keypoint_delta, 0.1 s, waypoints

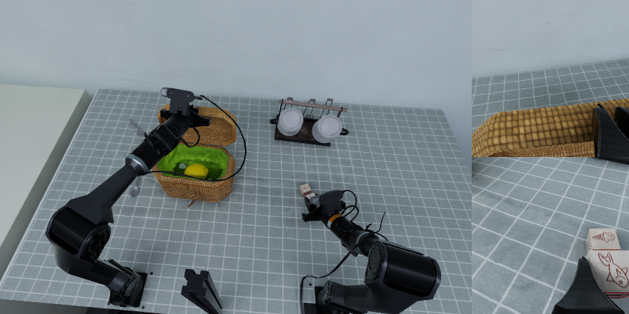R 262 846 376, -27 54 79, 95 1 32, 32. L -127 621 576, 20 46 86, 97 1 -23, 10. Camera 911, 0 84 54, 100 -1 0

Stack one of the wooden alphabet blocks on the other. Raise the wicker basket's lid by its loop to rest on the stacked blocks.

R500501500530498510470498490 L493510464494490506514491501
